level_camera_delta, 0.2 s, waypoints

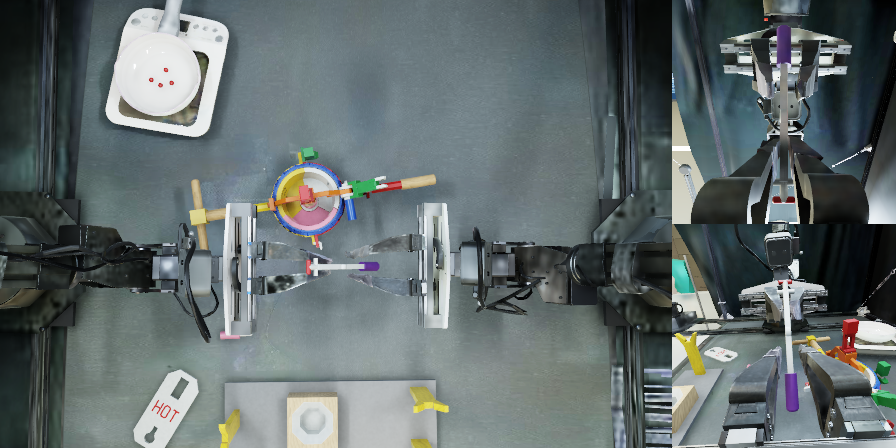R 25 695 -6, -99 -13 0, 0 1 100, 16. L -14 662 -6, 99 -12 0, 0 0 100, 5. Camera 849, 0 100 7, 100 0 0

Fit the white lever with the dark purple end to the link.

R500500500501500500484 L500500500500500500495
